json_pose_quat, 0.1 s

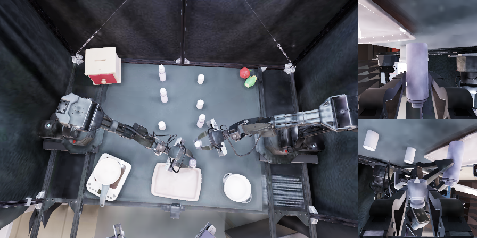R -52 -81 147, -24 83 -51, -90 -38 -20, 22. L -124 -68 81, -34 -87 -36, 93 -37 2, 31. Camera -235 -12 1015, 32 1 -95, 5 -100 0
{"right": {"position": [-0.052, -0.081, 0.147], "rotation": [0.341, -0.749, 0.438, 0.361], "gripper": 0.022}, "left": {"position": [-0.124, -0.068, 0.081], "rotation": [0.325, 0.686, 0.458, -0.463], "gripper": 0.031}}

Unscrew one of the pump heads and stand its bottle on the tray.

{"right": {"position": [-0.054, -0.068, 0.122], "rotation": [0.320, -0.769, 0.479, 0.277], "gripper": 0.000}, "left": {"position": [-0.147, -0.060, 0.086], "rotation": [0.335, 0.671, 0.481, -0.454], "gripper": 0.000}}
